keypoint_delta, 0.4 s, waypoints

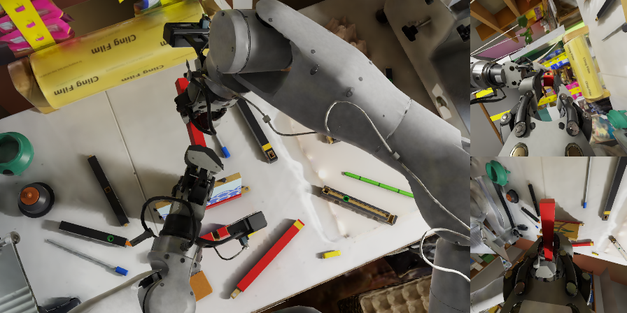R -71 791 321, -40 92 -4, 88 40 27, 19. L -56 800 256, 20 13 97, -40 91 -3, 19. Camera 1063, 0 95 30, 100 0 0

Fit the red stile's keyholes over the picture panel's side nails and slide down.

R500500500488495496512505504 L500500500506486501494514500
